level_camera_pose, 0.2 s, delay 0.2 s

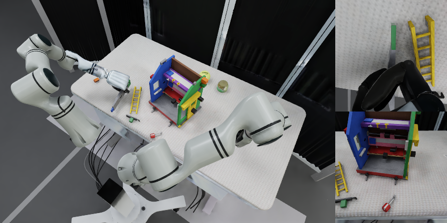R 269 812 481, -36 16 92, 32 95 -4, 27, tips -16 96 110, -32 120 134, -29 87 77, -41 86 60, -60 81 54. L -243 927 745, -5 99 -11, 93 0 -36, 12, tips 15 97 106, 40 108 135, 36 84 80, 48 85 63, 64 81 53. Camera 976, 0 83 55, 100 0 0
R567703370464516592532595496027t500500500i500500500m500500500r500500500l500500500 L439732436495599489593500464012t500500500i500500500m500500500r500500500l500500500

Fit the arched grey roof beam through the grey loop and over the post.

R567703370464516592532595496034t500500499 L449714430493599511586511451000
